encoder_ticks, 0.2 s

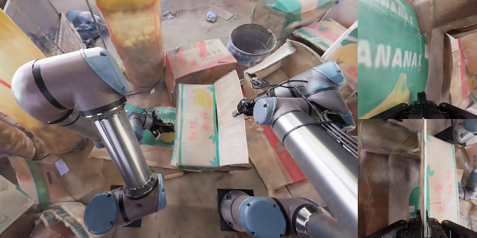R joints -90 -79 -128 -62 125 3, 374 -229 381, 1 58 -82, 3 82 58, 5. L joints -70 -131 -137 -31 40 216, 398 41 88, -3 -82 -57, -2 -57 82, 0. Camera 82 0 945, 42 3 -91, 3 -100 -1
1026,1145,597,1337,3472,2082,5,1255,561,493,1695,2504,4510,0

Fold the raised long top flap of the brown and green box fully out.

1026,1145,597,1337,3472,2082,0,1262,583,491,1669,2509,4520,0
